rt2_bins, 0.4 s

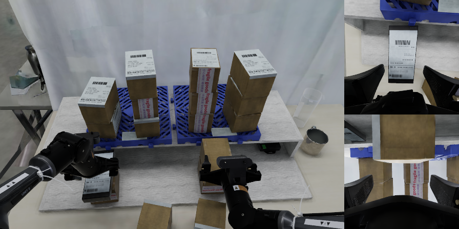R 287 -163 216, 94 0 -33, 1 100 2, 99. L 280 222 162, 25 -1 -97, 7 -100 3, 98. Camera -131 0 828, 71 -1 -71, -2 -100 0

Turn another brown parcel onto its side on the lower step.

0 128 129 128 127 128 128 0 128 128 128 127 128 127 0
